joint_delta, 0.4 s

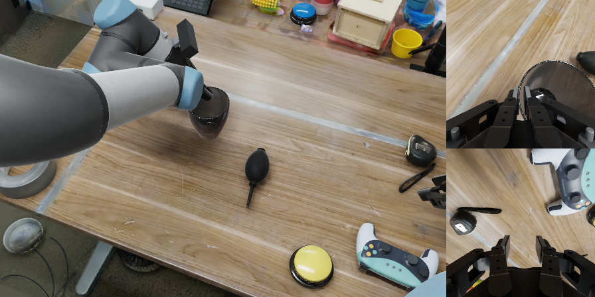R joints -204 -82 115 -126 -62 97, 559 -232 162, 24 41 -88, -86 51 0, 36. L joints -178 -57 97 -144 -123 56, 684 271 97, 24 -53 -81, -86 -50 8, 7. Camera 34 -19 870, 54 20 -81, 35 -94 0

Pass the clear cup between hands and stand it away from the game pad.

R500500500500500500499 L501503501500500501493
